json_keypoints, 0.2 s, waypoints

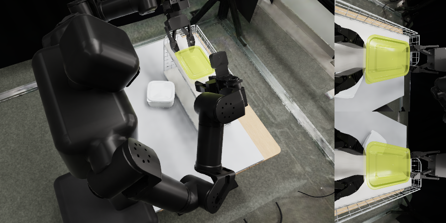R 412 53 252, 2 74 -68, 100 -3 0, 47. L 415 217 253, -1 -73 -68, -100 1 0, 46. Camera 14 -466 1116, 22 46 -86, 91 -42 0
{"right": {"points": [409.7, -35.1, 333.6, 378.7, 54.1, 252.5, 445.2, 52.3, 252.3]}, "left": {"points": [415.3, 304.7, 335.3, 381.7, 217.2, 253.5, 447.4, 216.7, 253.4]}}

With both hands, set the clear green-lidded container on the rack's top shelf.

{"right": {"points": [429.8, -24.2, 326.2, 399.0, 65.2, 245.5, 464.1, 63.8, 245.3]}, "left": {"points": [435.6, 306.6, 326.8, 401.1, 218.3, 246.3, 466.0, 217.0, 246.0]}}
